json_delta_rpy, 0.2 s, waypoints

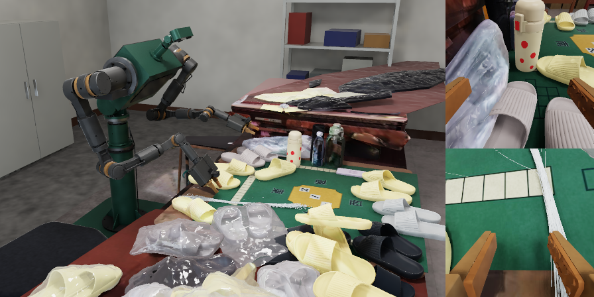R 404 -103 51, 61 8 -79, -3 -99 -12, 36. L 422 430 162, 94 1 -34, 1 -100 0, 72. Camera 1007 -1675 853, -32 88 -34, 94 35 0

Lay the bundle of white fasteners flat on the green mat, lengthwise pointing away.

{"right": {"position": {"x": 6.4, "y": -18.6, "z": 0.1}, "rotation": {"roll": -3.8, "pitch": 3.6, "yaw": 5.4}}}
